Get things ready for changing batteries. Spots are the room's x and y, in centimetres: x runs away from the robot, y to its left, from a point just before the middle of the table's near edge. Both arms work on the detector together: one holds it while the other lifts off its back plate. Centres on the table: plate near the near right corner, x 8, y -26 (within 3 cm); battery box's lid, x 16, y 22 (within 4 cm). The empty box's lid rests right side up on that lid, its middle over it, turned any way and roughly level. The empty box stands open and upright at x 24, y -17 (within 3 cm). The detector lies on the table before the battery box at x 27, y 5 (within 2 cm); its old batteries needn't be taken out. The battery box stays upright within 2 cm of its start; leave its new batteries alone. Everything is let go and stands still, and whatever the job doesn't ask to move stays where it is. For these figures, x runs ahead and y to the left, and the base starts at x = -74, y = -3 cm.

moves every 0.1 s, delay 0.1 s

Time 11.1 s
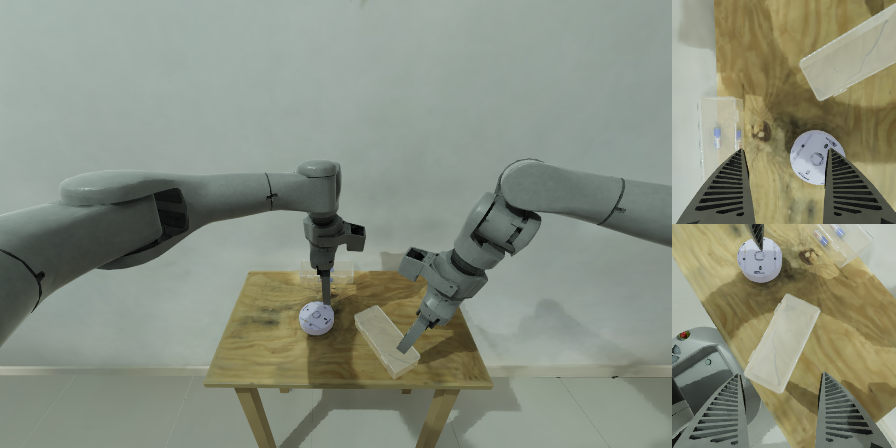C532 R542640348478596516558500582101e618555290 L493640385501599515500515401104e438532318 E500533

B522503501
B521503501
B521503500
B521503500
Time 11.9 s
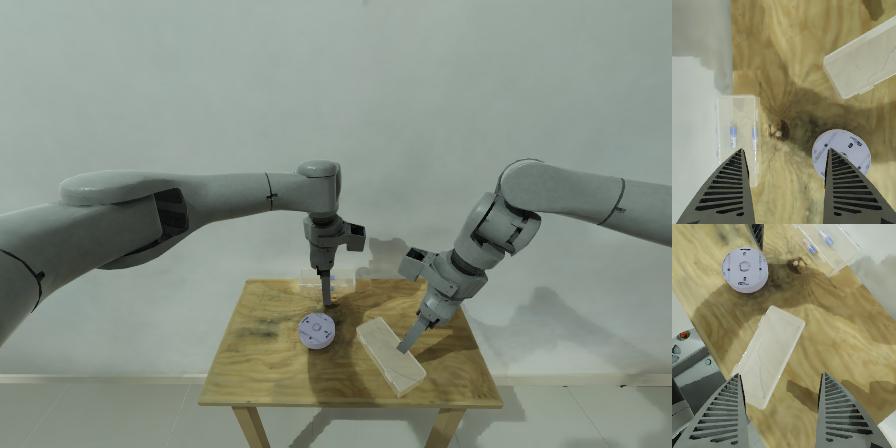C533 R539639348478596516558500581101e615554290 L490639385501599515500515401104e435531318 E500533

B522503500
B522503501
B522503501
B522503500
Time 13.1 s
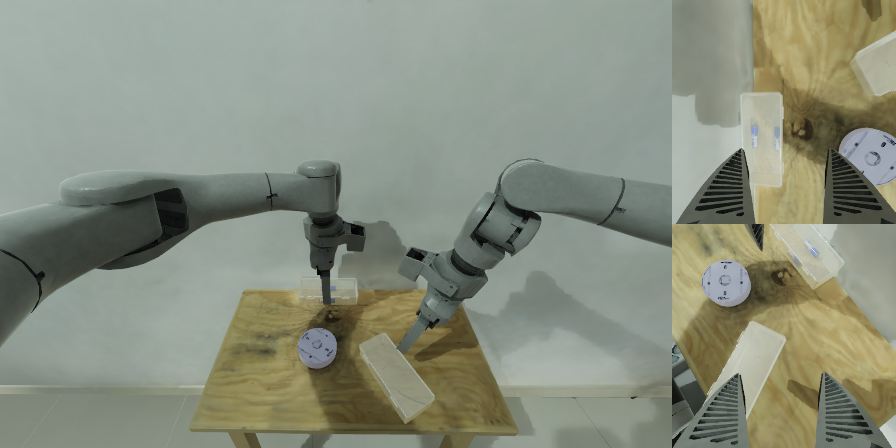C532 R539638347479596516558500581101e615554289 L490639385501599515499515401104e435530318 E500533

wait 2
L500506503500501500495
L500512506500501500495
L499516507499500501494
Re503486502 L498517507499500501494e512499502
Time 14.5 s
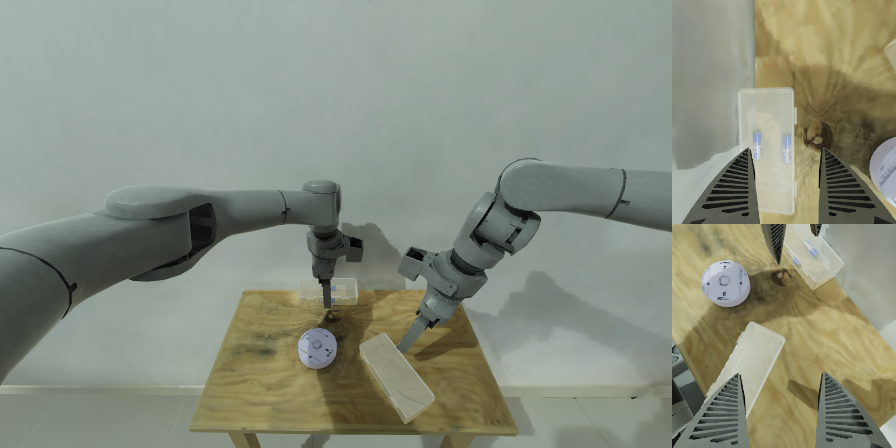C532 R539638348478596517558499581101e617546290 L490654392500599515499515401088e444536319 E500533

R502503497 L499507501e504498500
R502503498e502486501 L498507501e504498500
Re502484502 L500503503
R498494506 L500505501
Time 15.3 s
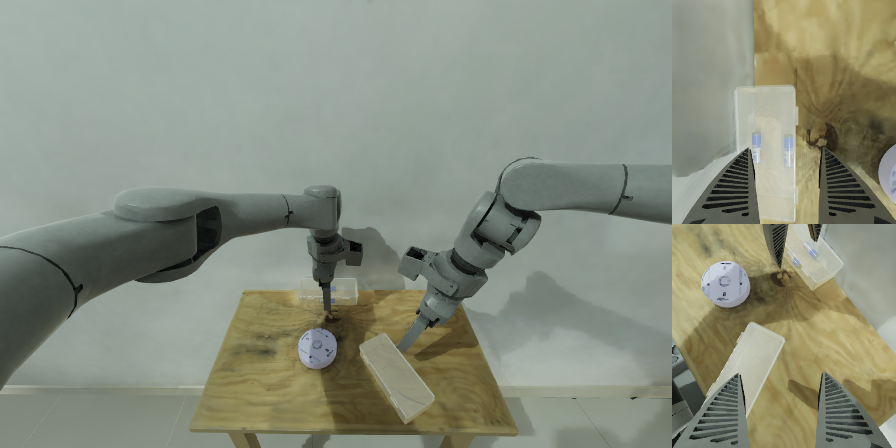C532 R539638347479596516558499581101e617543290 L490656393500599516498516401088e446536319 E500533

R498503496499504500500 L499503490
R495505493499508500500e500493502 L499503489
R494507492500509499500e500494501 L499504488
R492502497502509500500 L499504488
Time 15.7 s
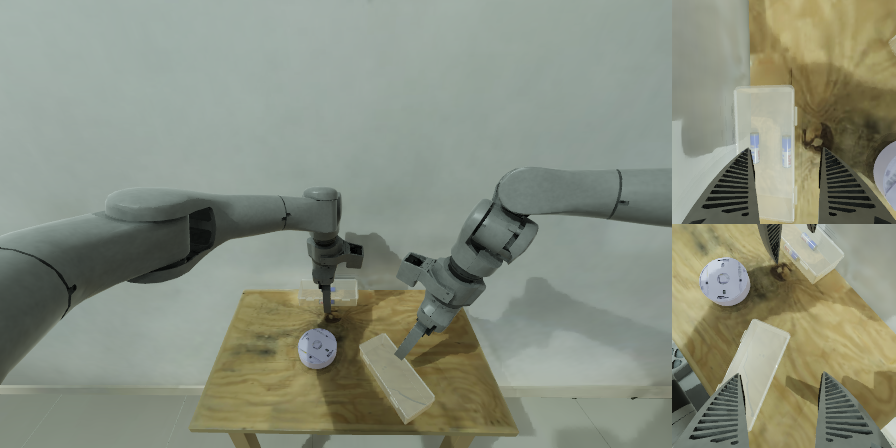C532 R538640345480597516565501576101e617542290 L490656391500599516498516401088e444536319 E500533

R492505493501509500500 L499503491
R493508489499510500500 L500503494
R493509488499510500500 L500499495
R493509489500510500500 L500495495
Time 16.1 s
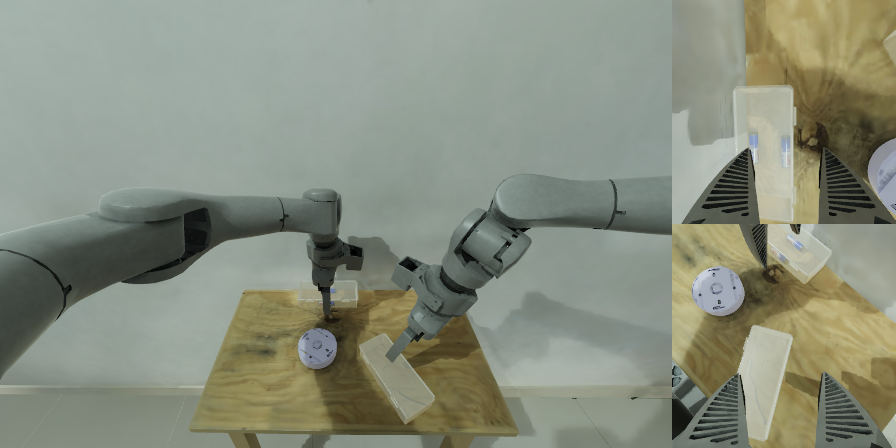C532 R534642342483596520576500565101e617542290 L490656389500599516498516401088e442536319 E500533

R493509488499510500500 L499492500
R493509487499510500500 L498491506
R492509488499509500500 L499494513
R492510487499509500500e497497504 L501497518
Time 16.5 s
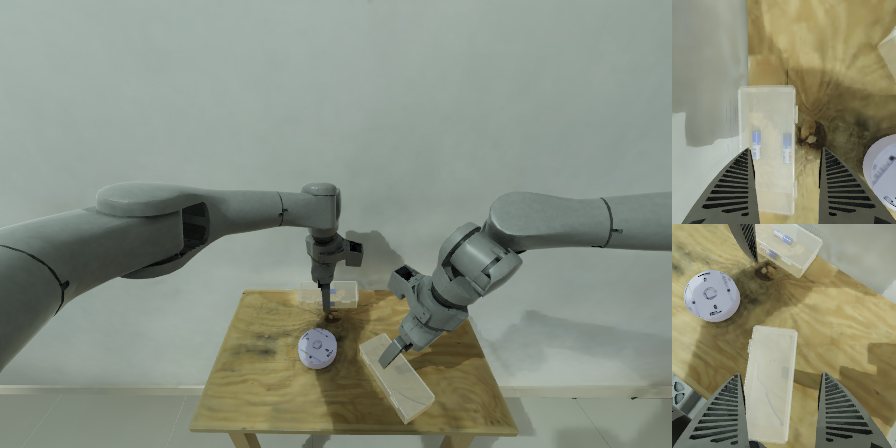C532 R532644339486596523584500555101e617544290 L489654390500599515499515401088e443534319 E500533

R494509488499508500500e497493505 L500498516
R493501497501507500500 L500499511
R497500499501504500500 L500500506
R499502498 L499500503
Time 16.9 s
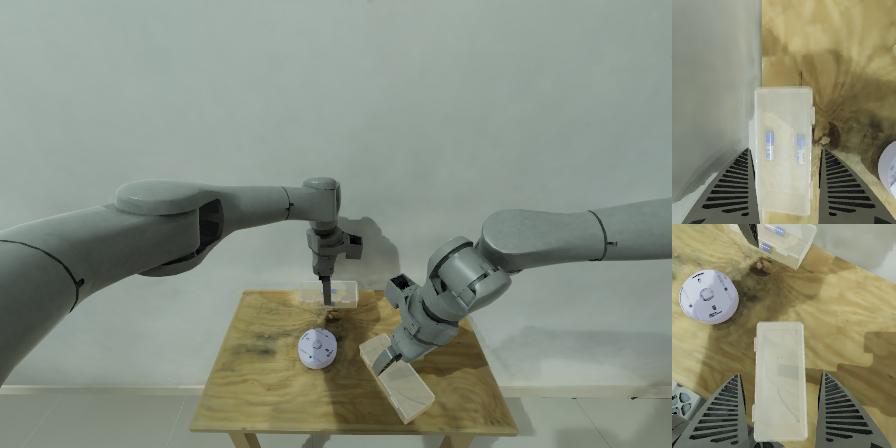C532 R529646335488596524589500546101e616543292 L490653395500599515499515401088e448534319 E500533

R502503498
R502503498
R502503498
R502503498
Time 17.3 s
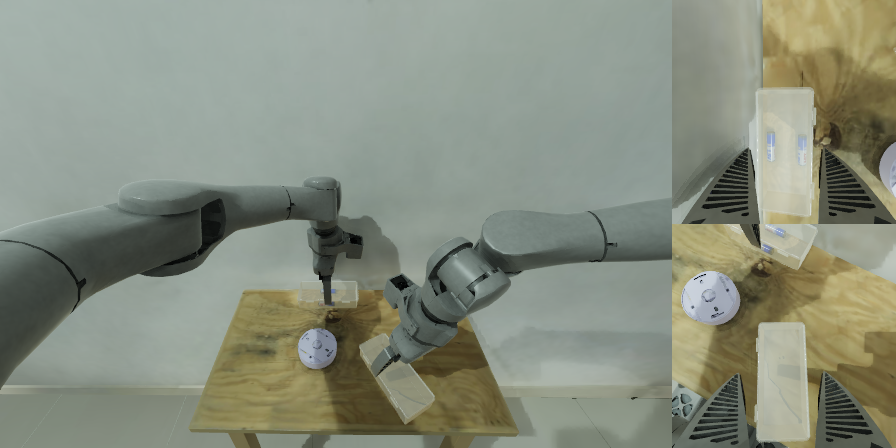C532 R529646335488596524589500545101e616543292 L490653395500599515499515401088e448534319 E500533

R502501500
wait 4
R501506500
R501511500
R500513499 L500504501500501500500
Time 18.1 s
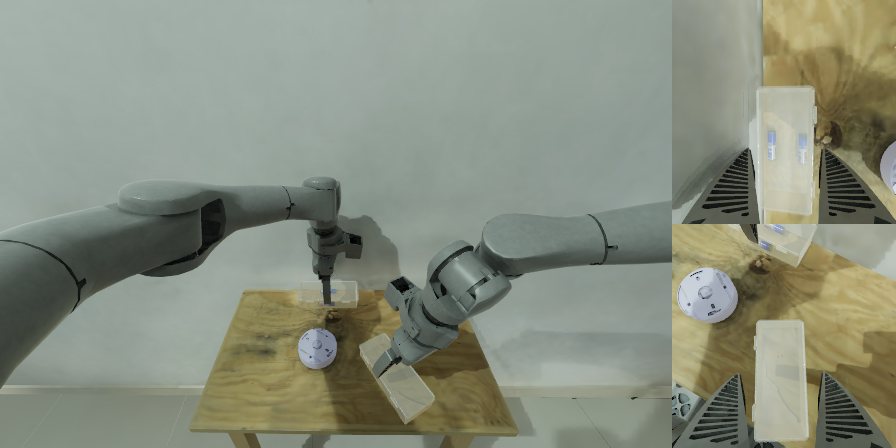C532 R529648335488596524589500545101e616543291 L490653396500599515498515401088e448534319 E500533

R499511499e496493506 L501507503
R498510499e496490508 L501508501
R496503509 L501508499
R498505506 L501508500
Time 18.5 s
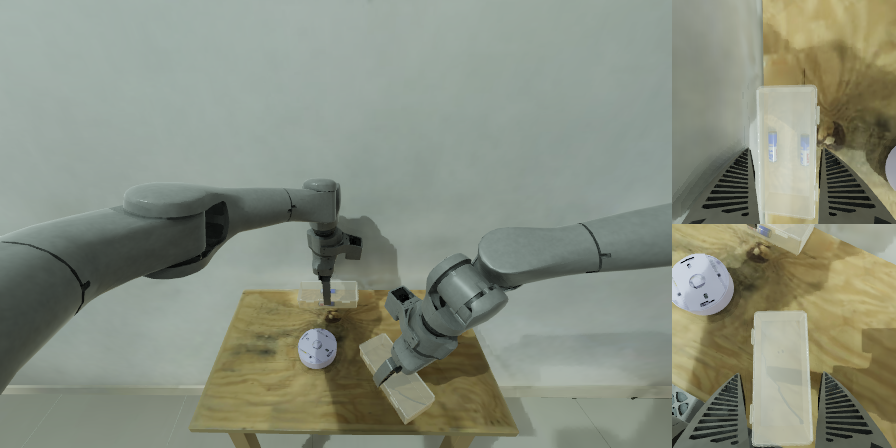C532 R530653334488597523589500545101e615543292 L490655396500599515498515401088e450535319 E500533

R499507501 L501508500
R498506499e497495505 L501506500
R498503499e497493505 L500503500
R497496506501500500495 L500501500500501500495
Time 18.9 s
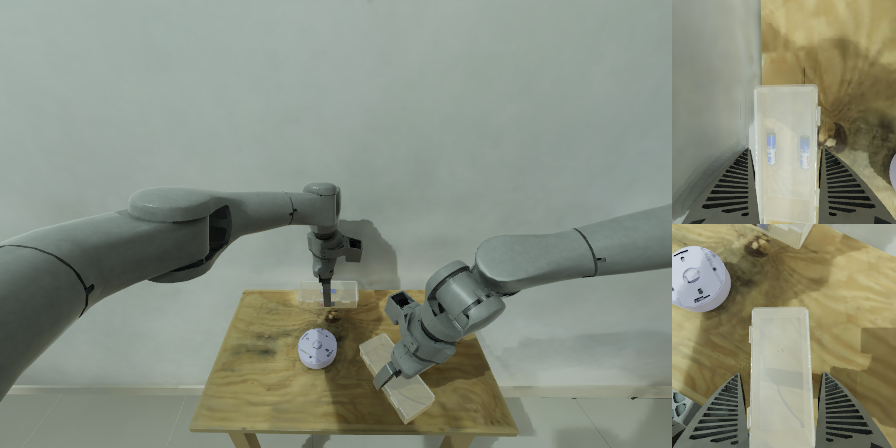C532 R530655334488597523589500545101e615542293 L490656396500599515498515401088e450536319 E500533

R498497503500500500495 L500501500500501500495
R499498501500500500494 L500501500500500500494
R499499501500500500494 L501500499500500500494e502495501
R499499500500500500494e498490505 L500500500500500500494e502495501
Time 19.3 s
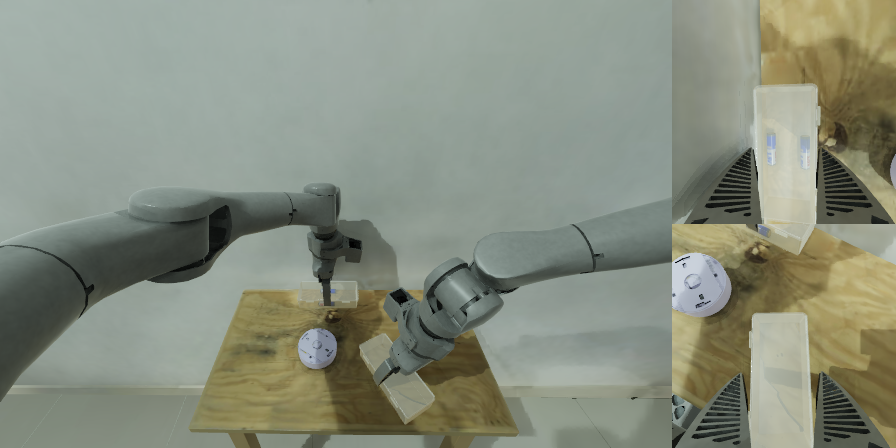C532 R529655335488597523589500545092e614541294 L489657396500599515497515401079e450536319 E500533

R499499500500500500494e498490505 L502499500500500499494
R497496504501500501494 L502501499499500499495
R499500500500500500494 L500501499499500500495
R501502498499500500494 L500501500500500500507
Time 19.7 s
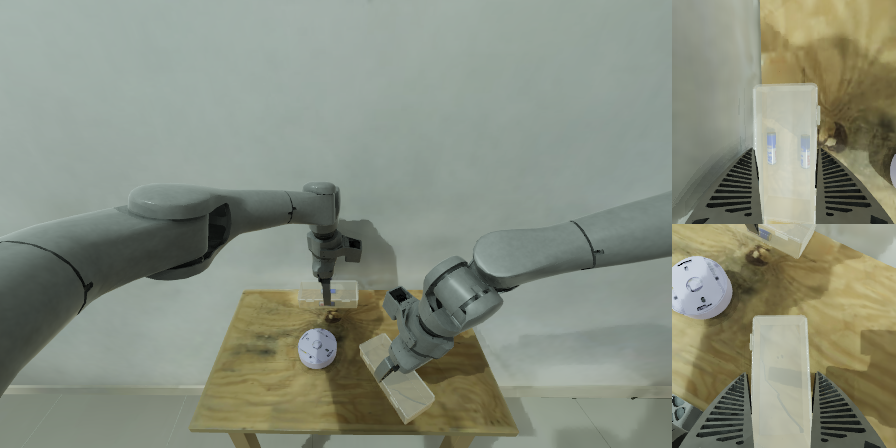C532 R529654335488596524589500545083e614539295 L490656397500599515497515401079e451535319 E500533

R501502498499500500494
R502501499500500500494
R500500500500500500494
R500500501500500500494
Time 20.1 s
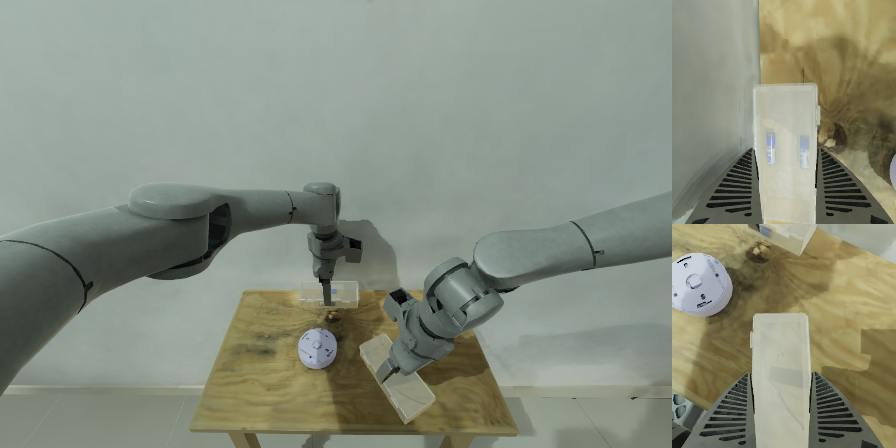C532 R529654334488597523589500545077e614539295 L490657396501599515497515401079e451535319 E500533

R500500501500500500495
R500501500500500500495
R500501500500500500507
L500494500
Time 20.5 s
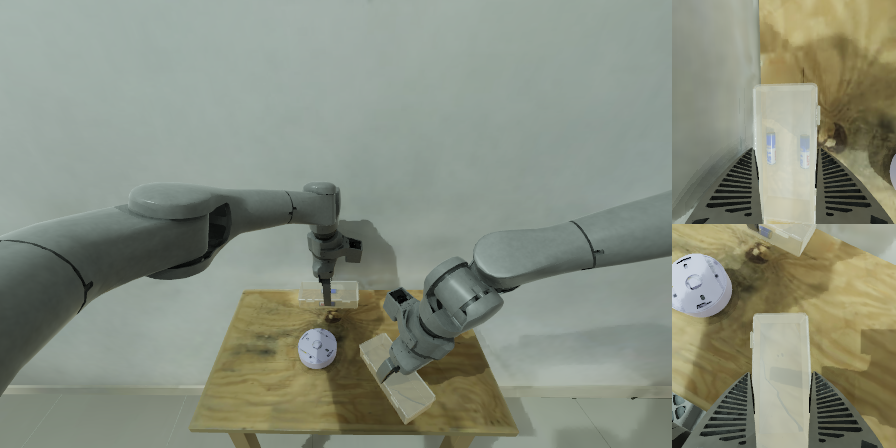C532 R529654335488597523589500545076e614539295 L490657396501599515497515401079e450534319 E500533

L500487499
L498480490
Re497490505 L496475483
Re496487506 L482479471498507500500
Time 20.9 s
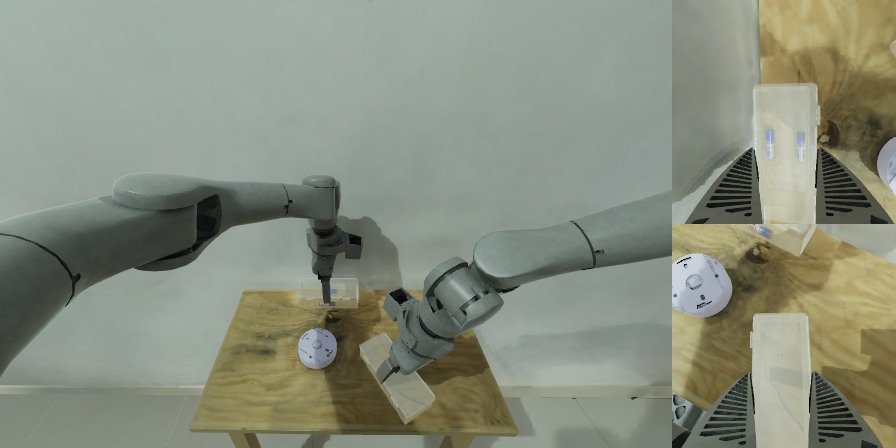C532 R529655334488597523589500545076e614538295 L489650393500599515497515401079e443530319 E500533

L469485461497513501500
L459493456496516501500
L457496457496519501500
Re497491504 L456497456496519501500
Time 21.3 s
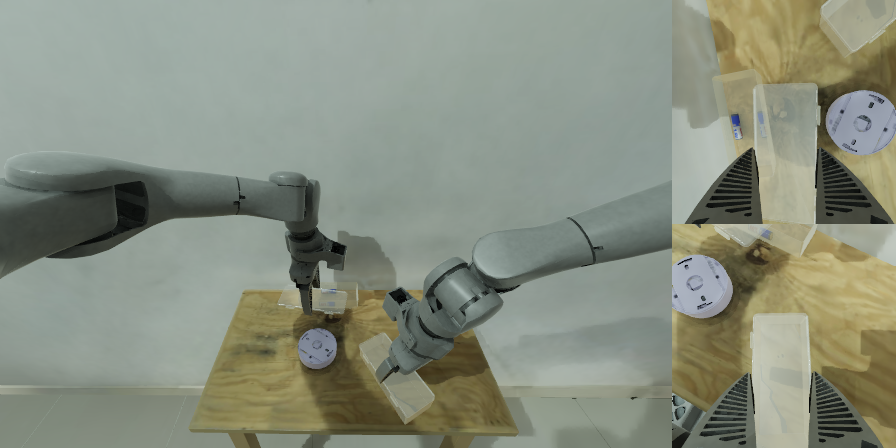C532 R529654335488596524589500545076e613535296 L477647377501600510478510403079e425524315 E500533

Re496488505 L458496456497519501500
L458496456497519501500e458481473
L459496455496519501500e462482471
L464498463497518500500
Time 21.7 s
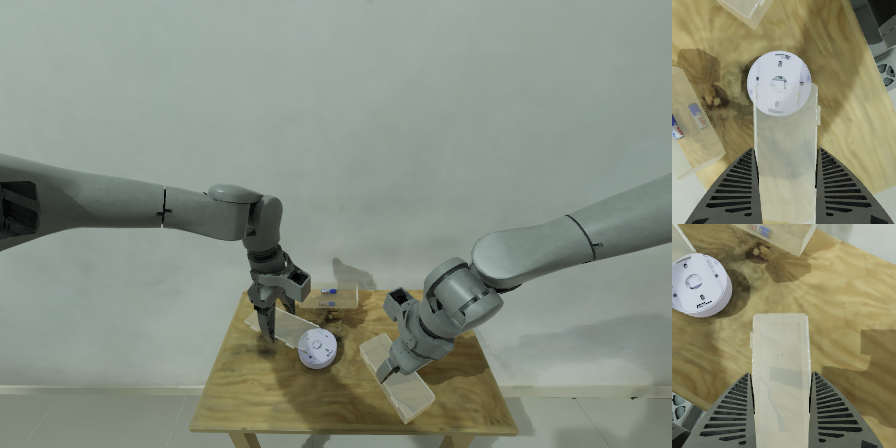C532 R529655335488597523589500545076e612533297 L459647358500600503452503413079e406518306 E500533

L465505463497517501500
Re496489505 L477518475498511501500
Re495487506 L491528489499505500500
L497527496
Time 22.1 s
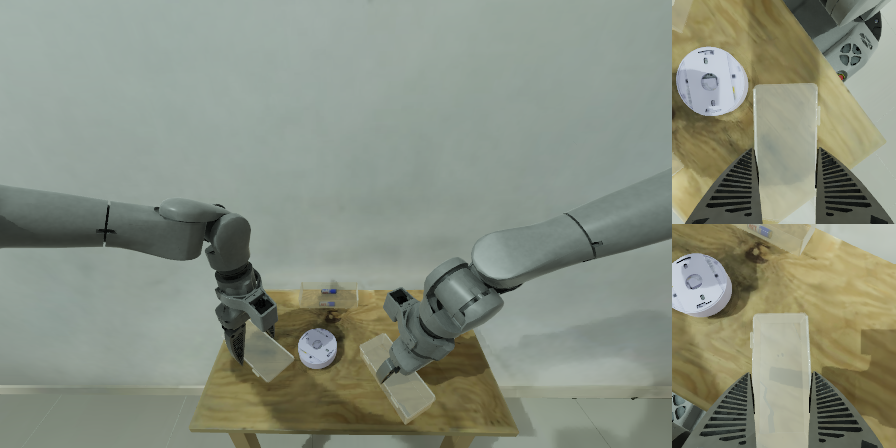C532 R529655335488597523589500545076e612531298 L448652346500600500436499423079e397517298 E500533

L499522497
L501515499
L501510498e506499506
Re496490505 L500508499e505498505
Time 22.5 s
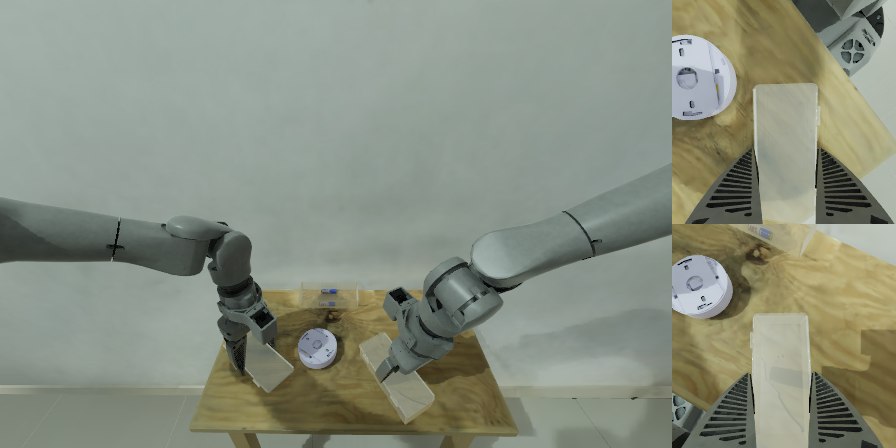C532 R529654335488596523589500545076e611530298 L447660345499600499436499424079e398521299 E500533

Re495489505 L501504503
L501506502
L501507499
R500493500 L501505498500501500524
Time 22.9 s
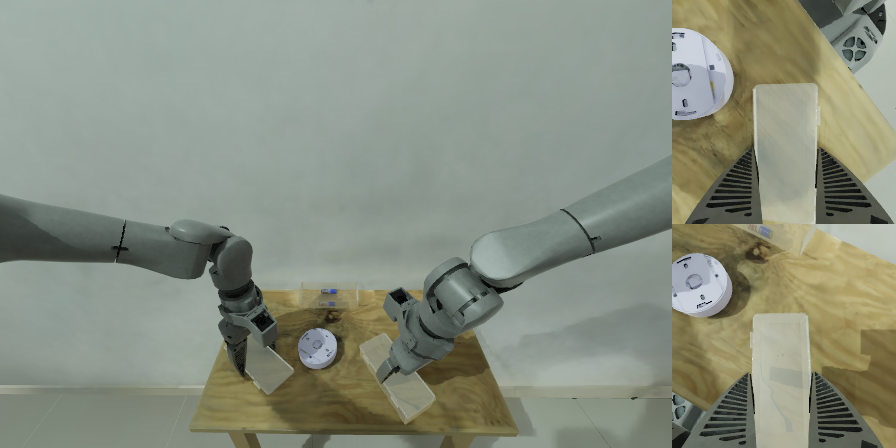C532 R529655335488597523589500545076e610527299 L447662346499600499435499424079e399521301 E500533

R500487501 L501503499500501500524
R496477502 L501501500500501500514
R492470503e495476503
R469480506501497500500e475483520 L501491500
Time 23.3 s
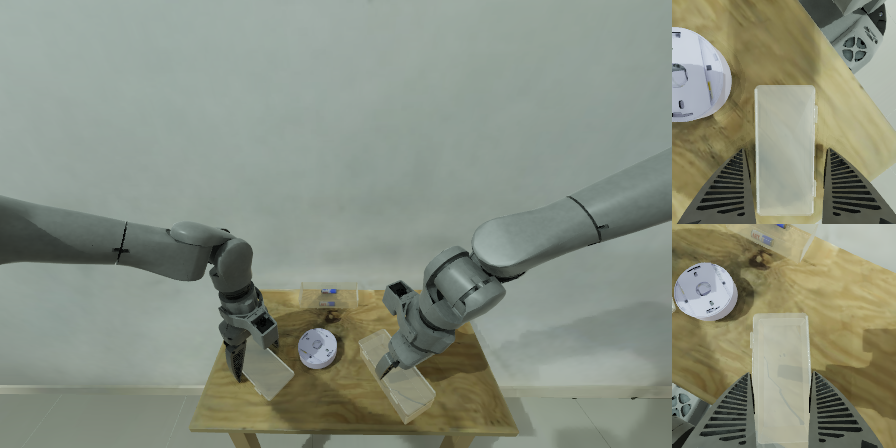C532 R528648334488597523590500545076e609524300 L447662345499600499435499424101e399521301 E500533

R447492509501495500500 L501481500
R438501507500496499500 L496466507500496499518
R437505505500496499500 L493456514501492497518
R436506505500495500500 L481468532503484495510
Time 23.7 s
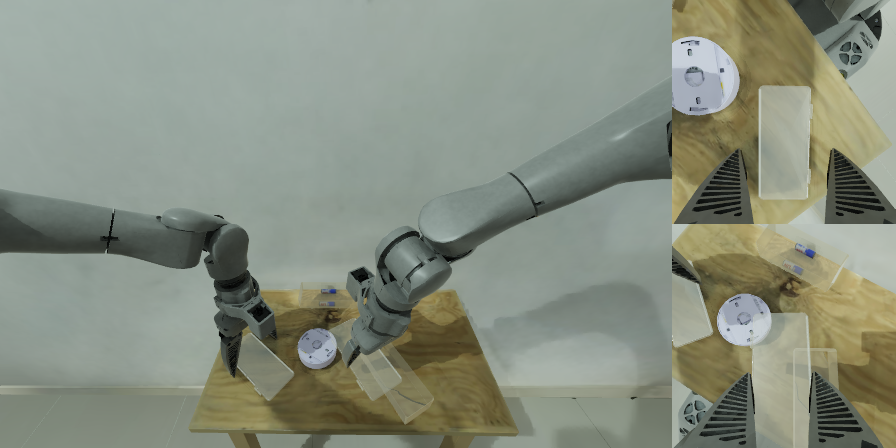C532 R507643338487596523587500549076e593522310 L446653346500600499438499421114e397518298 E500533

R437506505499495500500 L472483543503476493500e491495490
R437506504499495499500 L465493548503473493500
R436506503500495499500e436508509 L464494549504473493500
R436506503500495499500e436510503 L467497543503474494500
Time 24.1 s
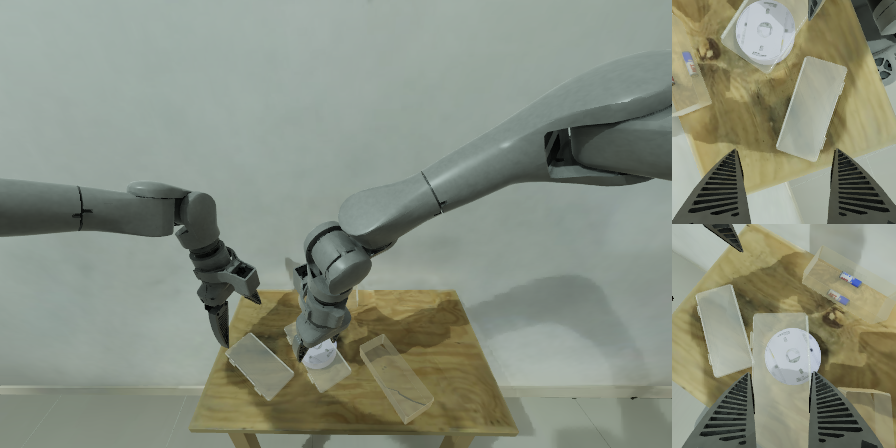C532 R478644342486596522585500553076e567527317 L433645366511599506472509405119e394516294 E500533

R434503504500494499500 L469499538502476494500
R438508503500495499500 L475500532502481495500
R441513501500495500500 L479500526501485497500
R460524498499496500500 L487500518501490498500
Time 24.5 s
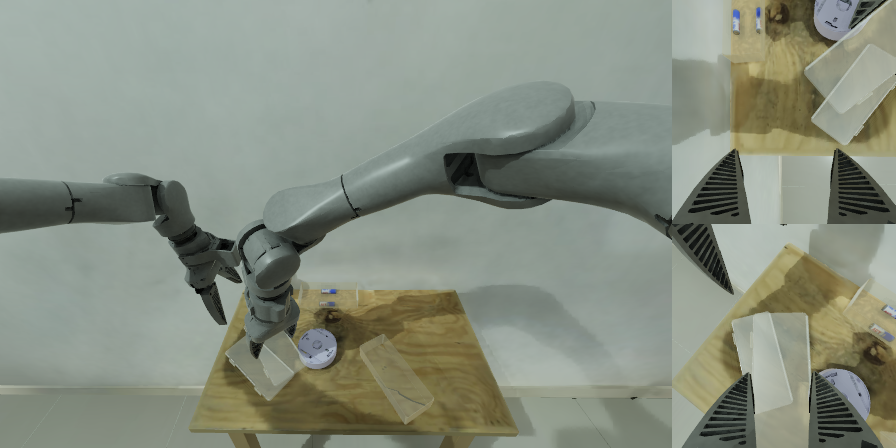C532 R456646346485596522582500558076e547533316 L424645378515598512498512401119e394518295 E500533

R478532497e476536488 L492500513501493498500
R493529498e490530492 L497501506500496499500
R498523495 L499501502
R499514498
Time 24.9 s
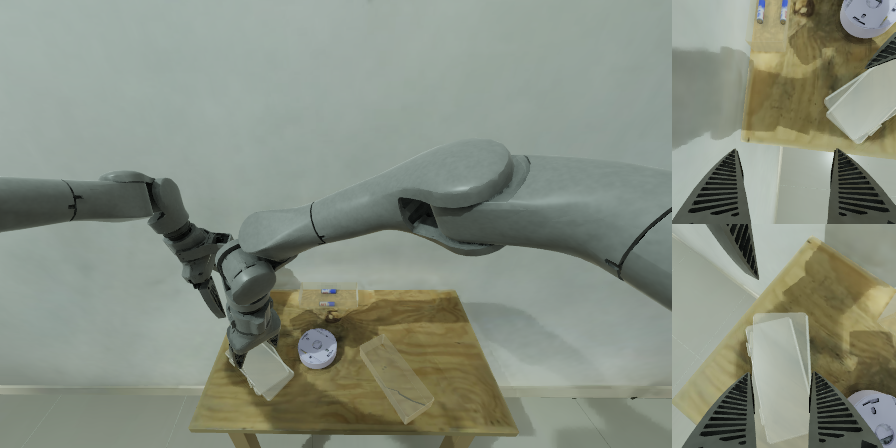C532 R448656345484597520581501559076e537544312 L420645382516598514507513401119e395519296 E500533

R500510500
R500508501
R500508502
R500506502e500508499
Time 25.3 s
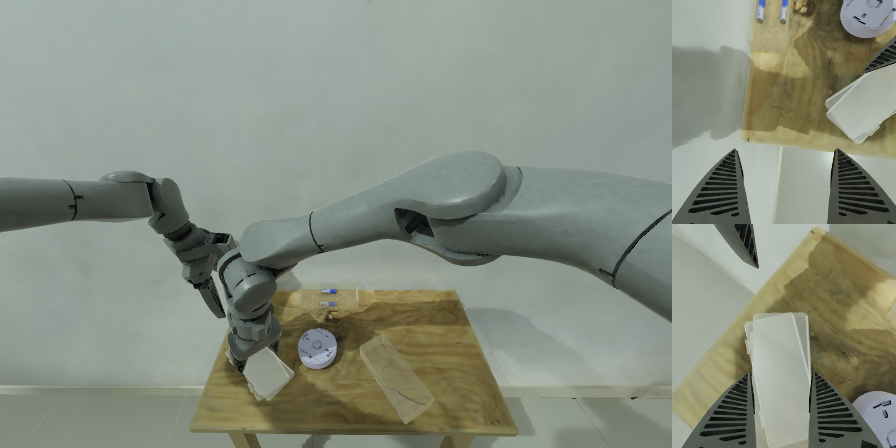C532 R448659345484597520580501559076e536546311 L420645382516598514507513401119e395519296 E500533

R500503502e501506499
R501502501
R501501502
R500501502
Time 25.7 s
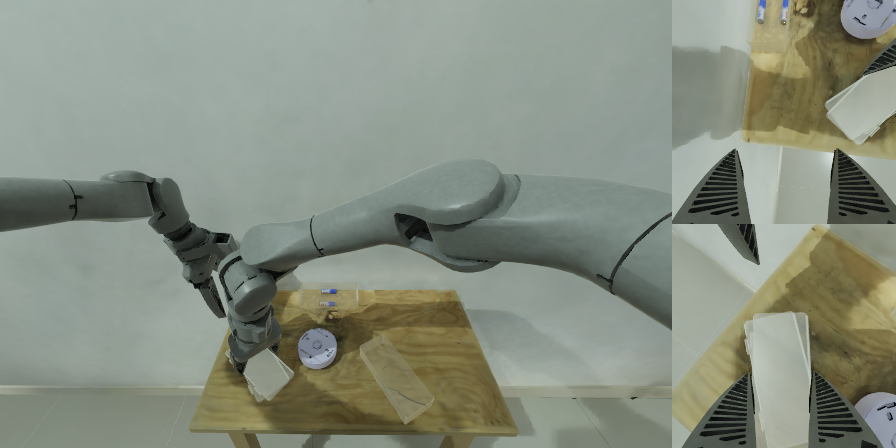C532 R448660345484597520580501560076e536548311 L420645382516598514508513401119e395519296 E500533

R500500502
hold
hold
R500500501501500500526
R500500501501500500526
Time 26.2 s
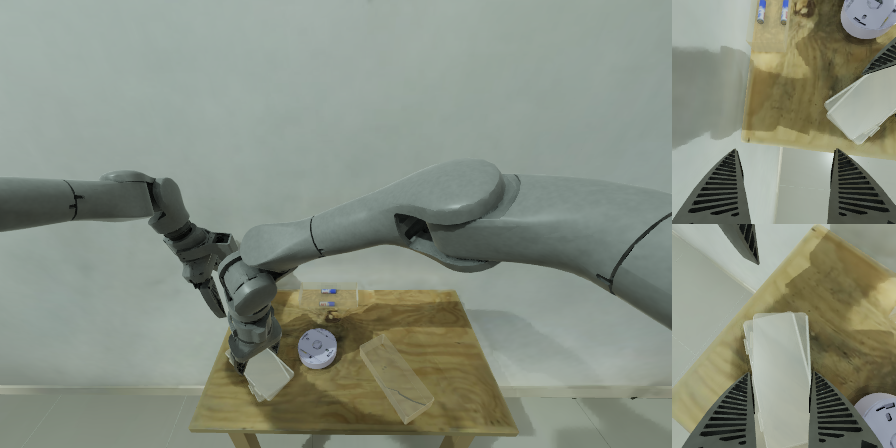C532 R447660344484597520580500560087e536548311 L420645382516598514508513401119e395519296 E500533

R500500503501500500515
R501500503
R500490501
R500480501
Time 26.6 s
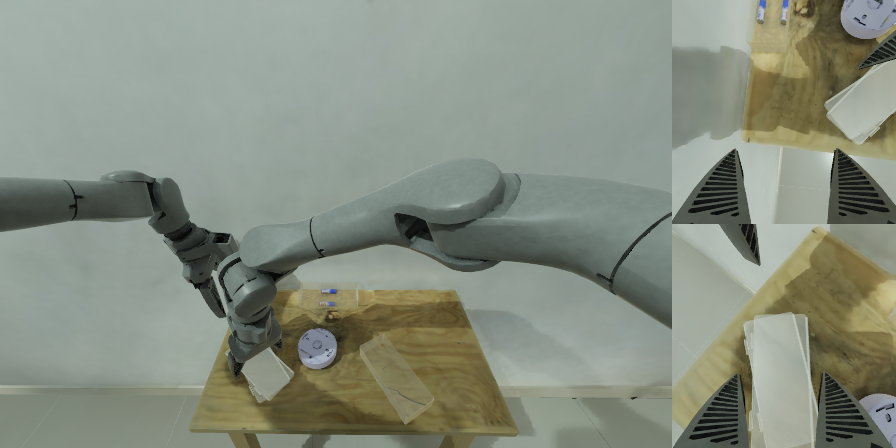C532 R448659345485596521580499560101e537546312 L420645382516598514508513401119e395519296 E500533

R509467502498498499500
R520460503496496497500
R541474509494491494500
R556491512492487492500
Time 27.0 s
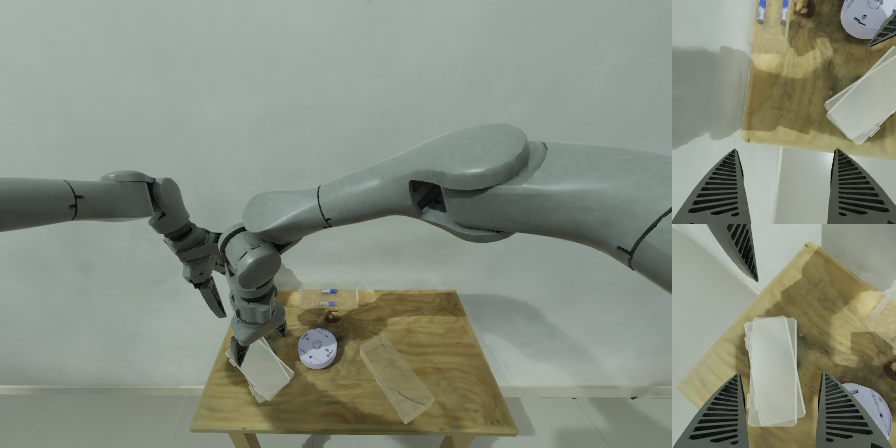C532 R453648346486598517577500564101e540540314 L420645382516598514508513401119e395519296 E500533

R560500513492487491495e511503503 L508500494500500495500
R556501511492489491495e505507501 L515500489499500490500
R546505503492491493494 L524501479499500482500
R537504502494492494494 L532501472498499476500
